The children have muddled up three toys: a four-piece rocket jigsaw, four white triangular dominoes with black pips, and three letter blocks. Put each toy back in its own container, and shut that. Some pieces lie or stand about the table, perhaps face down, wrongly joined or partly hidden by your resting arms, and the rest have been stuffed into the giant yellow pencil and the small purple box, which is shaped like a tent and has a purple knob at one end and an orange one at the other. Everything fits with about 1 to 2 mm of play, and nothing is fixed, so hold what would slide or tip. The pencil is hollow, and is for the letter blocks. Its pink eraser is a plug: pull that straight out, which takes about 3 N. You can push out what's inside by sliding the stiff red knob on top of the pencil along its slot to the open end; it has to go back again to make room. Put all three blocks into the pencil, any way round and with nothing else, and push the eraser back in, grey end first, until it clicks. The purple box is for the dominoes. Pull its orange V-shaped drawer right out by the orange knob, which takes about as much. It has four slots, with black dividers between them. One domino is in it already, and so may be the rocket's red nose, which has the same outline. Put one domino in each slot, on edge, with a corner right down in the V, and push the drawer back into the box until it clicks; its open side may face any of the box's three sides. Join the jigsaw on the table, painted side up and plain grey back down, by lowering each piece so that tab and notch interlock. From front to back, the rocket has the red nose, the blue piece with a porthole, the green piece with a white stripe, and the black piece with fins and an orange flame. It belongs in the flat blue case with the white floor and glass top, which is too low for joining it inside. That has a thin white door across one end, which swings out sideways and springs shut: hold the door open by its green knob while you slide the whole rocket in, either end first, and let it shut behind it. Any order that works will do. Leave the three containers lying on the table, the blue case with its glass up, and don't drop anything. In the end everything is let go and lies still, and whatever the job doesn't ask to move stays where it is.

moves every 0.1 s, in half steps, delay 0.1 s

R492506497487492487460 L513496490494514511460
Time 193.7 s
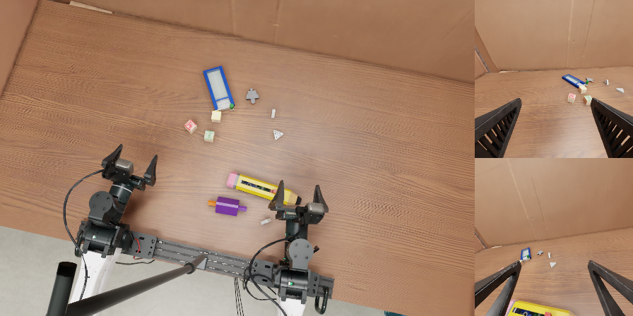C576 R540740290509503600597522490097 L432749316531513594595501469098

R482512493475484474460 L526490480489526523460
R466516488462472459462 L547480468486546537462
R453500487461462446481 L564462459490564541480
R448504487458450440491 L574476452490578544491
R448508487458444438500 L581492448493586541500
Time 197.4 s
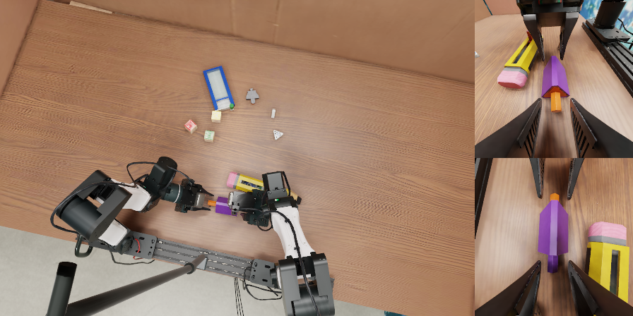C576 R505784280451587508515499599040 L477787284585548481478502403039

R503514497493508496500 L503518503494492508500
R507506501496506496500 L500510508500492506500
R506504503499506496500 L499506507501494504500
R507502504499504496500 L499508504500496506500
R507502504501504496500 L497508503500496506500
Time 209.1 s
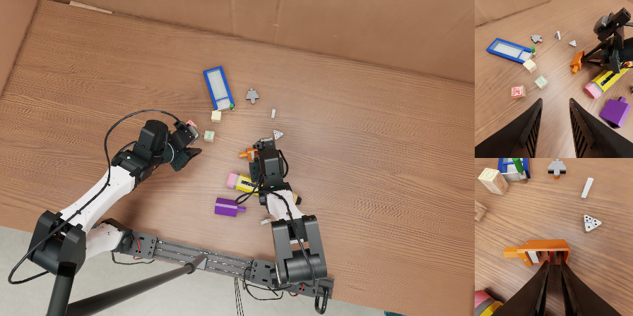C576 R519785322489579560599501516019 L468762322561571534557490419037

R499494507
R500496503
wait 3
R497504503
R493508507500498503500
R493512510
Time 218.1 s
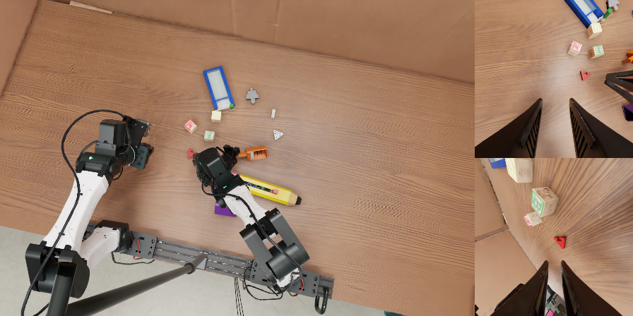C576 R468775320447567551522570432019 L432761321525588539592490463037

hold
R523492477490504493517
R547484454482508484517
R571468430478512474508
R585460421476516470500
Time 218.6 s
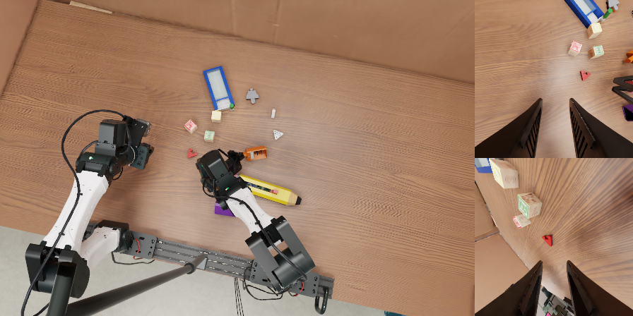C576 R474775312452576544527560425036 L432761321525588539592490463037

R597470416475518463500
R601478417475518460500
R602484419475518457500
R602482421478516457500
R601484426480516455500
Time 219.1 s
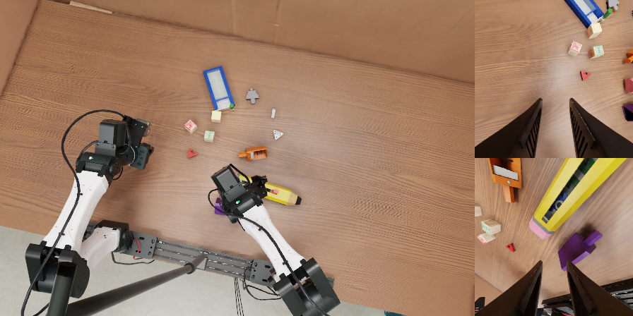C576 R495770289480596522535527410036 L432761321525588539592490463037

R602490427480514455500
R599506433482512456500
R597520435483510457500
R570542462490508467500
R542552492499506479500
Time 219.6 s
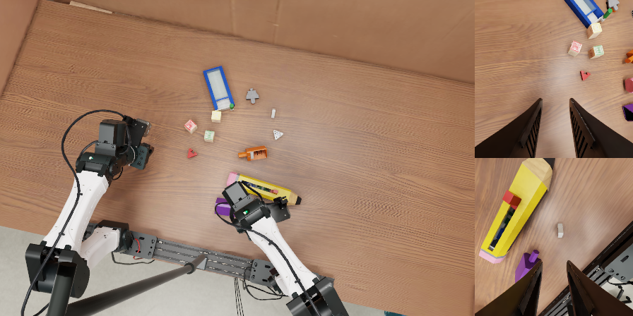C576 R514771271508600503534500406036 L432761321525588539592490463037

R523538506503504489500
R517522506501504490500
R513510504500502492500
R510506507500502492500
R508506506500502492500
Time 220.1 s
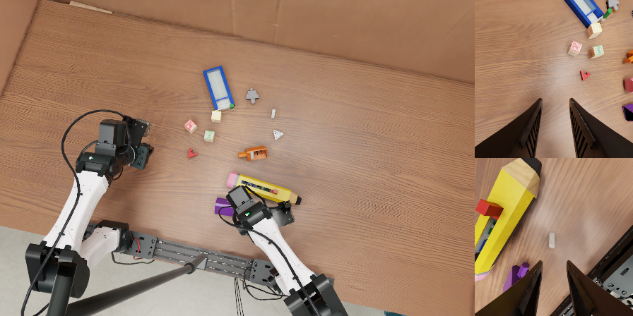C576 R517775269512599503533499406036 L432761321525588539592490463037

R508506506500502492500
R506504506501502493500
R503502506
hold
hold
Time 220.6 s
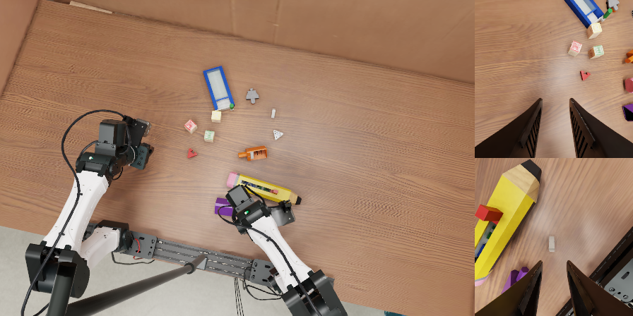C576 R518776270516599503532497405036 L432761321525588539592490463037

hold
hold
hold
R497514503500496503500
R497528503500494503500
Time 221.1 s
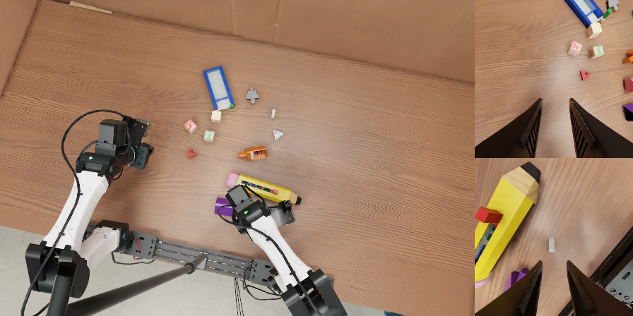C576 R518777271516599504532498405036 L432761321525588539592490463037

R503542494497494500500
R510548487493494499500
R511544489493494499500
R514542489494494497500
R513528487494496497500
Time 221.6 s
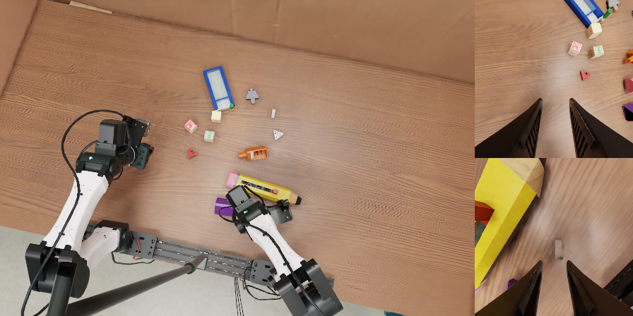C576 R518784272514599506533501406036 L432761321525588539592490463037

R511516486494496497500
R509506492
R507504493
R507504493
R507504493
R507504493
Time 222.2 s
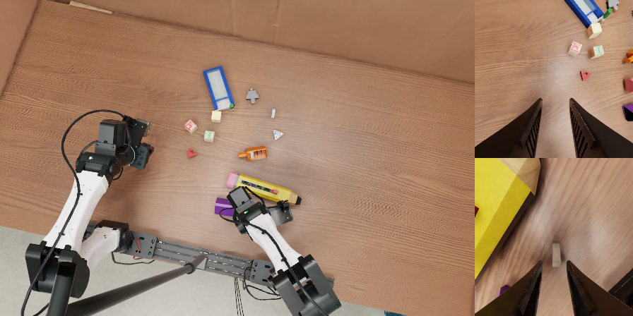C576 R518786271515599505534499406036 L432761321525588539592490463037

R504504496
hold
hold
hold
R500500500499502501471
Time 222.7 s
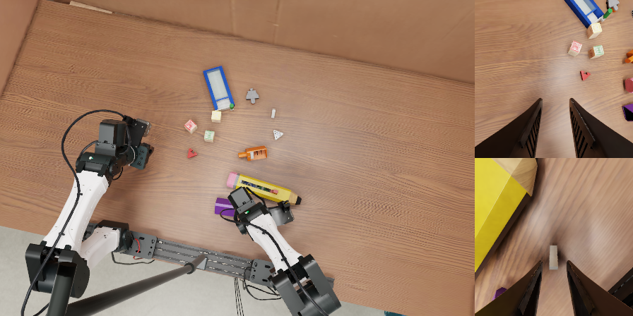C576 R519787271515599504535498406036 L432761321525588539592490463037

R500500500499502501471
R499500499499500501488
hold
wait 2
R499482499
R497462497
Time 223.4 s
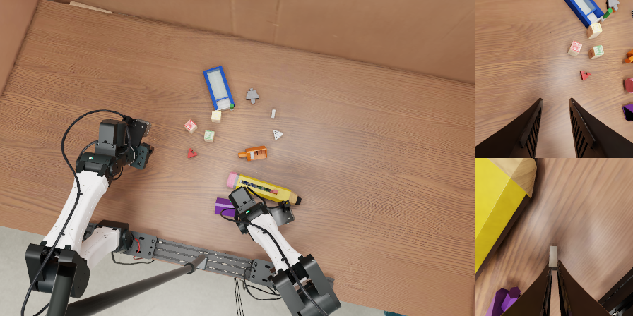C576 R519787271516599503535498406009 L432761321525588539592490463037

R494430517500488503500
R484402549507474510500
R484392581507448516500
R487392592504428516500
R487414598503410514500
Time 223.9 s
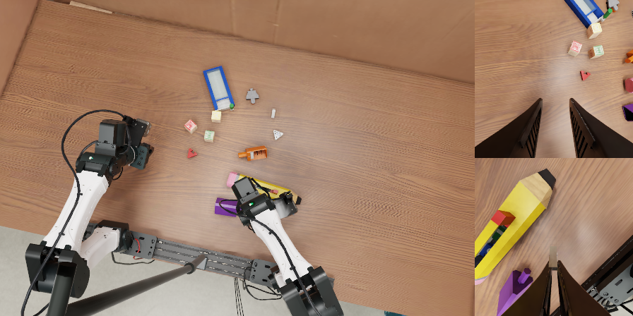C576 R520773275514599501546495411009 L432761321525588539592490463037

R487438598503402511500
R490464589501398507500
R491474588503396506500
R491490590507396504500
R490500595510396504500
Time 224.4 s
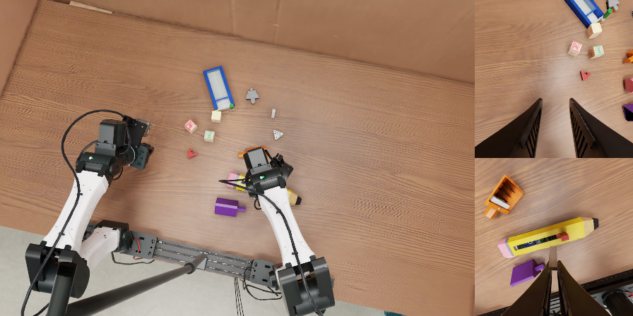C576 R520765293505600506586498449009 L432761321525588539592490463037

R491528590511396503500
R490550589513398501500
R490558575511416500500
R490558561507434499500
R491544545503458500500
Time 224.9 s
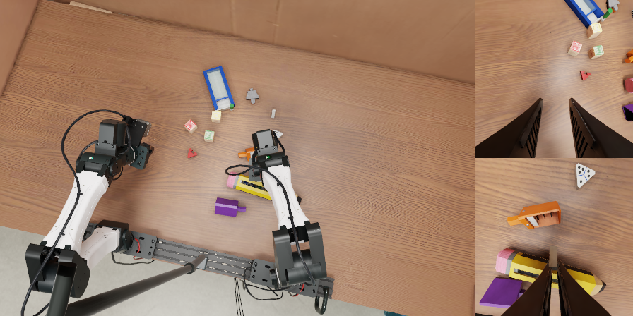C576 R520776310499599514600501503009 L432761321525588539592490463037

R493534535501476501500
R491512528503488503500
R491494525507494504500
R490486524507496504500
R491484523507498504500
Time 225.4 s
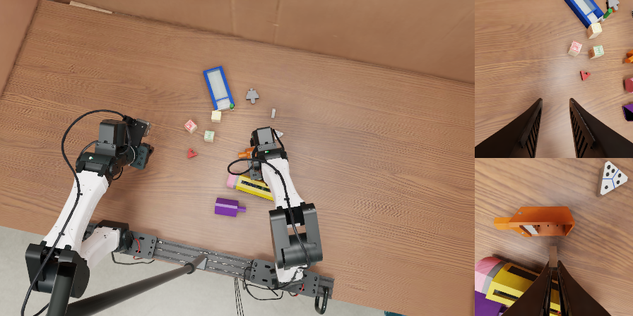C576 R520783313499599512599500516009 L432761321525588539592490463037

R491484523507498504500
R491484523507498504500
R493488518504500504500
R496492510
R499498504
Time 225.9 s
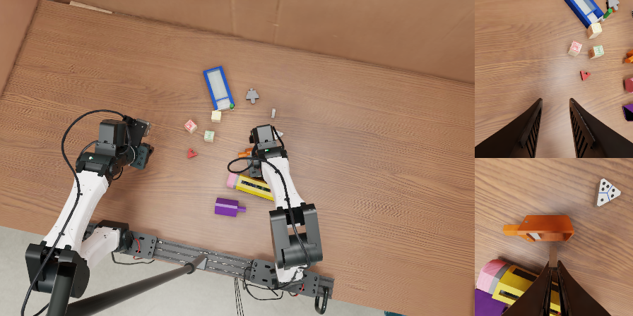C576 R519782315497599514598501518009 L432761321525588539592490463037

hold
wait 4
R501502501503500500500
R504506504504500501500
R501508510
R500514508
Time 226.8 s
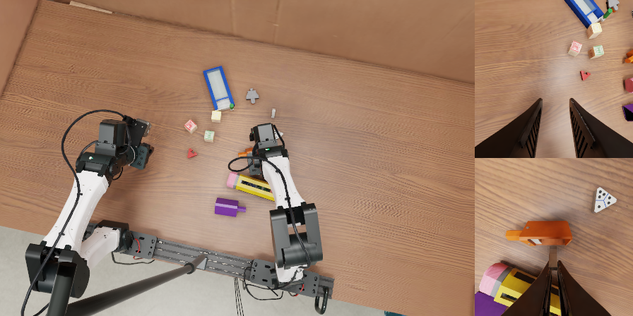C576 R519781317496598517599501517009 L432761321525588539592490463037

R497516511
R496512518
R494502517
R496500510
R497498506
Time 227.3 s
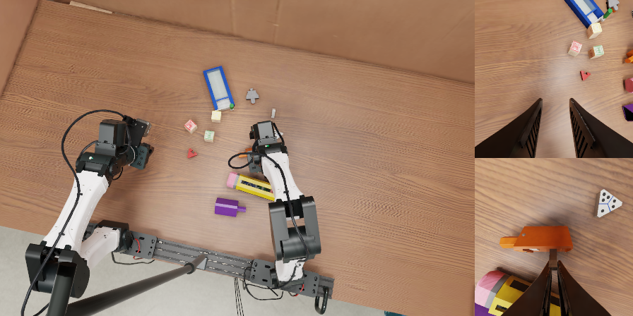C576 R519784319496599515599502517009 L432761321525588539592490463037

R497498506
R497498506
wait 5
R497504506
R496506513
R494508517
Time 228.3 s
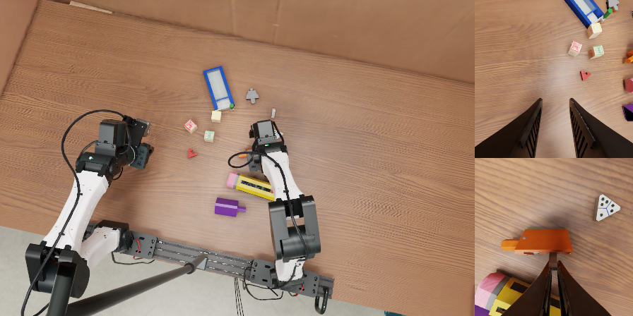C576 R518784320496599516599502517009 L432761321525588539592490463037

R494508517
R494508517
R493508516
R496504510
R496502504
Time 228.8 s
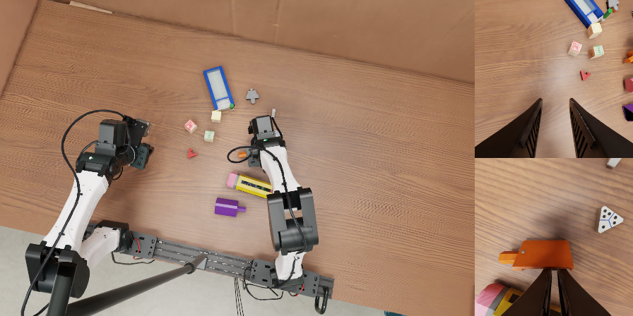C576 R518786324496599516599502517009 L432761321525588539592490463037

hold
hold
hold
hold
R499500499501500499505
R499500499501502499505
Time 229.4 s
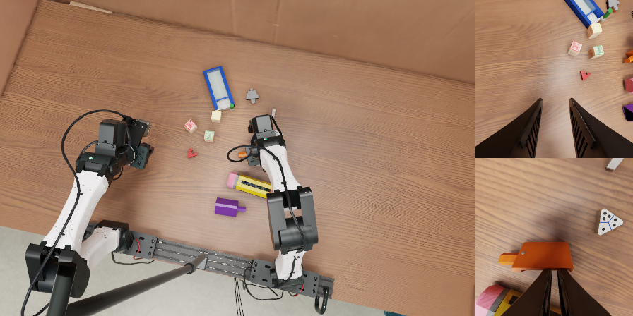C576 R518786324495599516599502517010 L432761321525588539592490463037

R504492482
R510484462499500499500
R512468452
R512450452
R512434466504502499500
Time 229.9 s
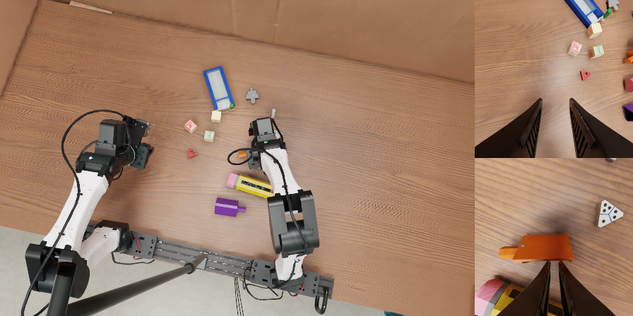C576 R518784321496599516599502517013 L432761321525588539592490463037

R511430475504504499500
R521450527523514497500
R531462585545524497500
R542472622558536496500
R556484619555544496500
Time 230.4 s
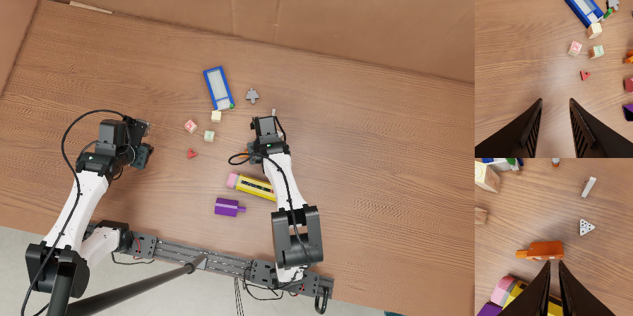C576 R519774329495594534599500513013 L432761321525588539592490463037

R559510605544546496500
R559534591533544499500
R548552557516532499500
R538552536506520497500
R527530516501512499500
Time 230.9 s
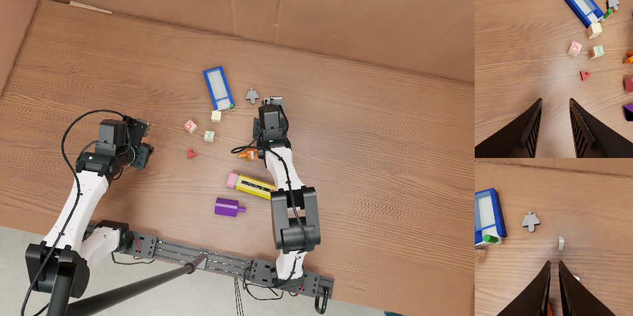C576 R525777351505579561600500492013 L432761321525588539592490463037

R521508510501510499500
R518494507503508497500
R517492506503508497500
R518494504503508497500
R517496503501508499500
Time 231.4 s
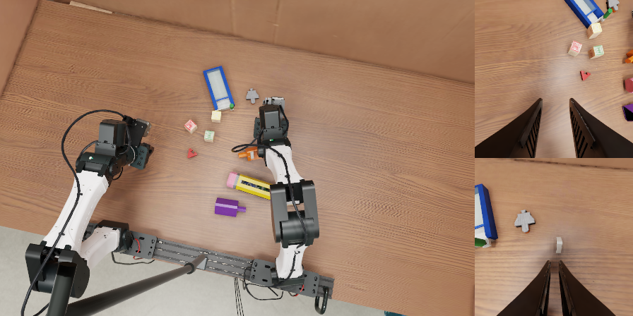C576 R526780352506579561600500490013 L432761321525588539592490463037

R514496503501506499500
R510496501
R504498501
hold
hold
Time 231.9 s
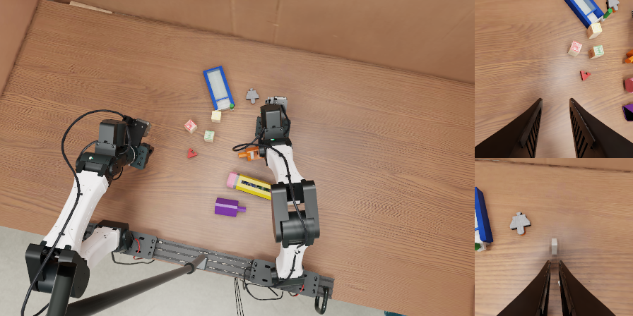C576 R528779353508579561599499487013 L432761321525588539592490463037

hold
hold
R503512509500500500523
R506524517501500501523
R506536523500500500511
R504542521
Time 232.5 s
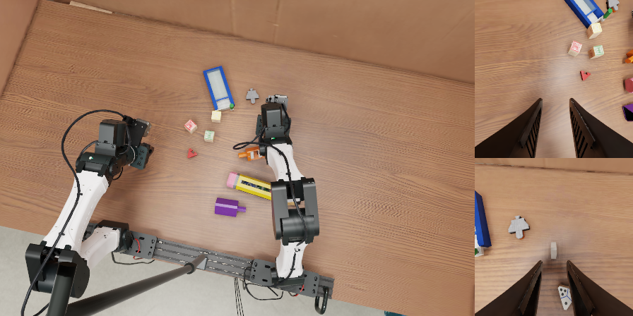C576 R529781355509578562599500486035 L432761321525588539592490463037

R500536523
R500530523
R498518516
R497512506
R496506501
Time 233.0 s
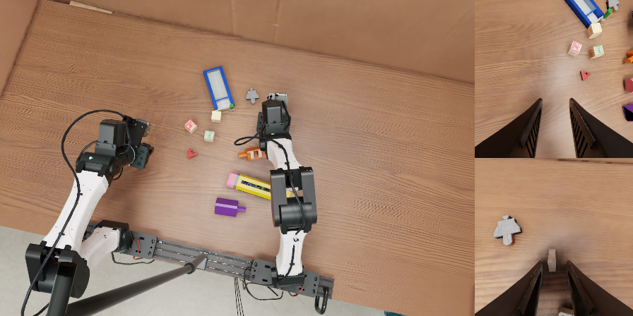C576 R529787359509578561599500485035 L432761321525588539592490463037

R496504501
R497504500
R497504500
R496504499
R496504499
R496504499
R497502500
hold
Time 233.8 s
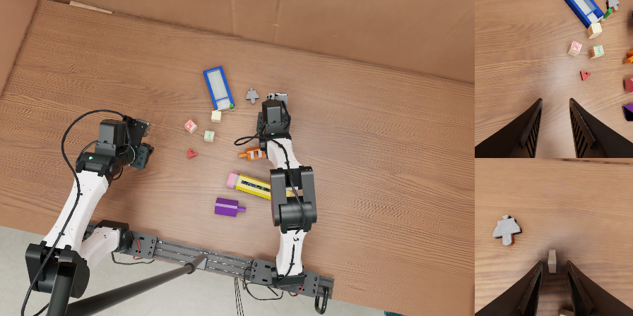C576 R529787359509578562599499486035 L432761321525588539592490463037

hold
hold
R499500499501500501471
R500500500501500501471
R500482497500502500488
